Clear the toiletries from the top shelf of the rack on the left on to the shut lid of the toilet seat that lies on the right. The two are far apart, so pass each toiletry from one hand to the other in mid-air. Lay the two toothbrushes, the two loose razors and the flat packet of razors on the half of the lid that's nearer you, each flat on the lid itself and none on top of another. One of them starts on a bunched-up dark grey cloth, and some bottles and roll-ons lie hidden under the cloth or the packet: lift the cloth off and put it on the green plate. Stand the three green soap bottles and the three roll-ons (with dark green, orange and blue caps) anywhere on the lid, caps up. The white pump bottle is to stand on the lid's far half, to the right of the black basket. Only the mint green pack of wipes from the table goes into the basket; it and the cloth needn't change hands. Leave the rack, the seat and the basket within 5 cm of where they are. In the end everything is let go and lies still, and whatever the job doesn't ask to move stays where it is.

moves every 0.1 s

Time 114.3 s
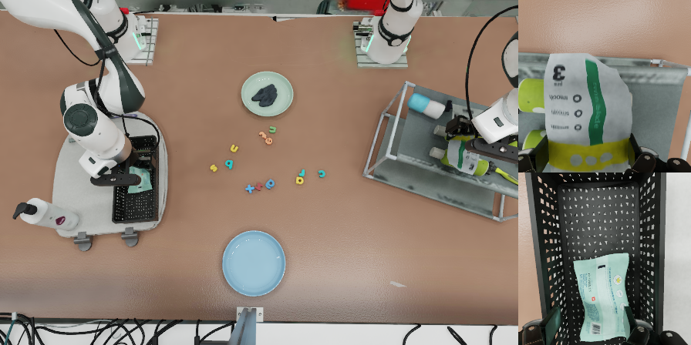C571 R404735336498600502400498498070e371604429 L637691342506599510404503528079e626593451

R530466512503517498500 L452497501502482502490
R529473511503517498500 L455499501502483503490
R530475510504517498500 L452499502502482504490
R531474510504518497500 L450499502502481505490
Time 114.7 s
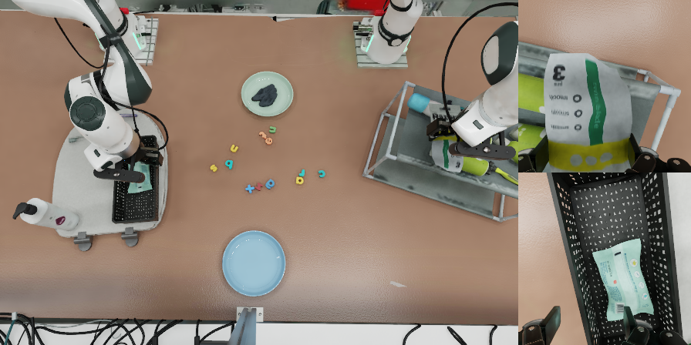C571 R412728338498600506401498512070e373603431 L625691344506599511401505511079e624593451

R529475509503517497500 L452499501502482505490
R530474509503518497500 L450498501502481505490
R531473509503518497500 L448498501502480505490
R529474510504517497500 L451498501502482505490
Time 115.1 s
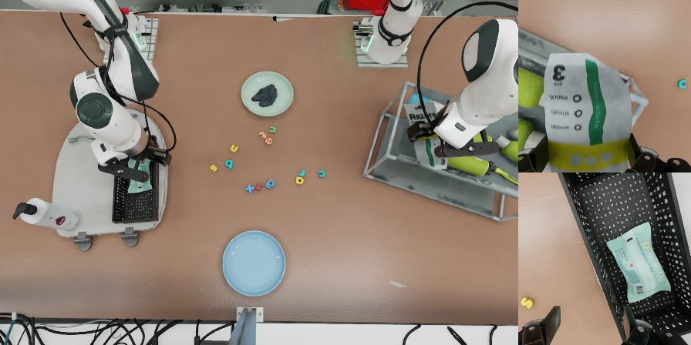C571 R420723339500600509404498528070e374603432 L612692345503599511400504492079e622593451

R530472510504517497500 L450497501502482505490
R531472510504518496500 L448497501502481505490
R529473509503517496500 L451497500502482505490
R531473509503518496500 L449498499502481505490
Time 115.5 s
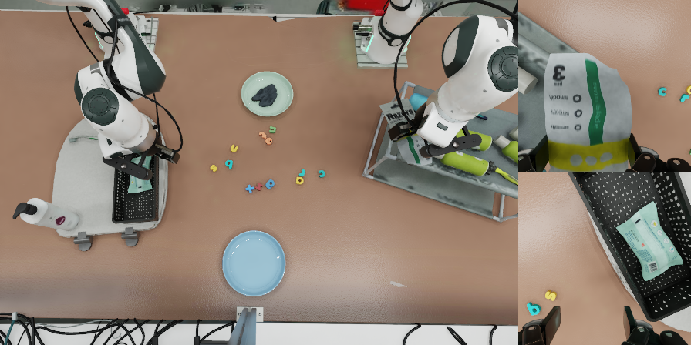C571 R428716341503599511409498542070e376603432 L599691347501599512404504474079e620593451

R531472509503518496500 L447498499502480505490
R529474509503517496500 L450499497502482505490
R531473510503517496500 L448500496502482505490
R532472510504518496500 L446501495502481505490
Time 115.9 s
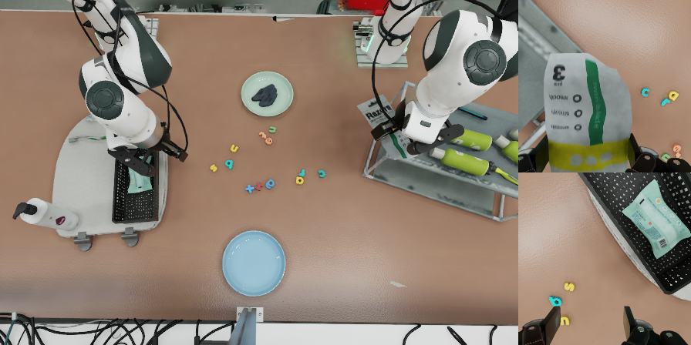C571 R437711342507599513417499556070e377603433 L586690349499599512410504457079e619593452

R529474510503517496500 L449502493501482505490
R530473509503518496519 L446503492501481505490
R531472509503518495519 L444504492502480506490
R529474510503517495518 L447504492502482506490
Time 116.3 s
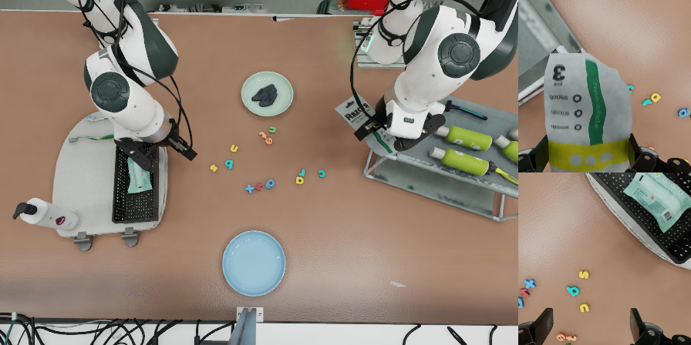C571 R445705343511598514427499568086e379603433 L573690351496599510420503440079e617593452

R530472510503517495506 L445504492502482506490
R531472510503518495500 L444504491502481505490
R529473510503517496500 L446504491502482505490
R530472510503517495500 L444504492502481506490
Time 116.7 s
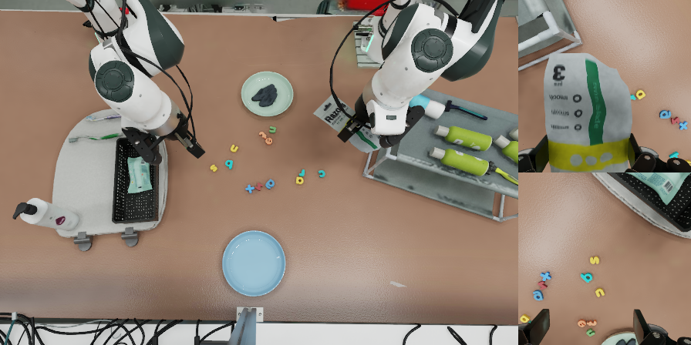C571 R454699344516598514438499578089e380602434 L561690352494599509432502427079e614594450

R531472510503518495500 L442504492502480506490
R528474510503517495500 L446504492502482506490
R529473510503517495500 L444503493503481506490
R530472510503518494500 L442503493503481506490
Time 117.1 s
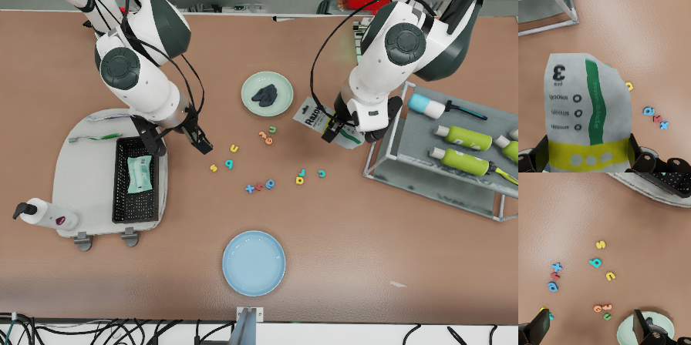C571 R462693346521597513451499587089e381602436 L548690352492599506447501415079e612595449

R528473509503517494500 L445503493503482506490
R530472509502517494500 L443504493503481506490
R531472508502518494500 L442504493503480506490
R529474507501517494500 L445504493503482505490
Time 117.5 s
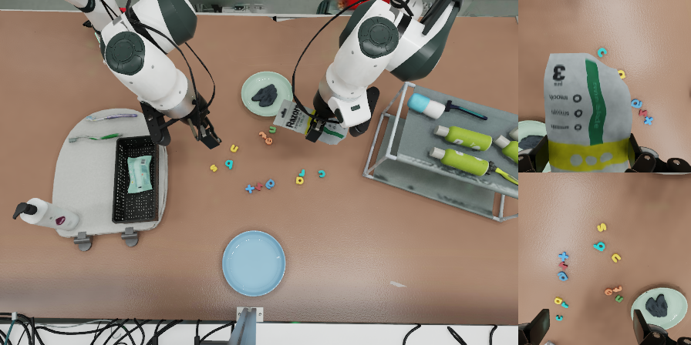C571 R470686348526596511465499594089e382602437 L535690353489599504464500407079e609596447

R531473507501518494500 L443504493503482505490
R531473507501518494500 L442504493503481505490
R529474506501517494500 L446505492502482505490
R530474506500517493500 L446505492502482504490
